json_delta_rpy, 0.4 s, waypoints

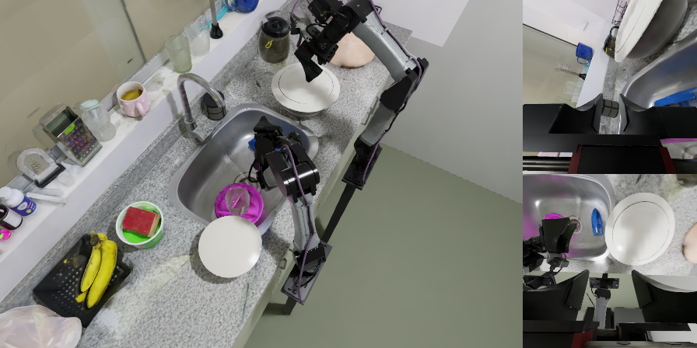R 272 -269 459, 46 3 -89, 3 -100 -1, 87. L 362 -121 285, 27 -96 3, -37 -13 -92, 33. Camera -17 549 1223, 26 -44 -86, -86 -52 0

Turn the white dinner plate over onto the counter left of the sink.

{"left": {"position": {"x": -5.5, "y": -96.6, "z": -20.8}, "rotation": {"roll": 2.8, "pitch": -22.8, "yaw": -24.8}, "grip": 0.37}}
